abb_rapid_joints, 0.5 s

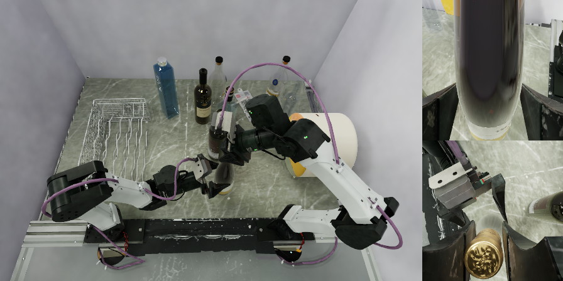R joints 46 67 86 -62 -26 -24, 148 -59 307, 14 77 -62, 99 -16 3, 29. L joints -67 85 21 66 6 0, 150 -73 160, 32 -95 3, -95 -32 0, 68. Camera -189 1 931, 52 -4 -85, -1 -100 4
T_ROB_R: MoveAbsJ [45.9,67.3,85.6,-62.0,-26.0,-24.2], vmax, fine, tool0;
T_ROB_R: g_MoveTo 28.8;
T_ROB_L: MoveAbsJ [-67.2,85.3,21.1,65.8,6.1,-0.4], vmax, fine, tool0;
T_ROB_L: g_MoveTo 67.9;

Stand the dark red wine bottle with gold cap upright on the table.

T_ROB_R: MoveAbsJ [46.3,66.8,89.0,-57.5,-27.2,-23.8], vmax, fine, tool0;
T_ROB_R: g_MoveTo 0.0;
T_ROB_L: MoveAbsJ [-67.3,86.3,20.1,64.6,4.2,0.1], vmax, fine, tool0;
T_ROB_L: g_MoveTo 26.5;
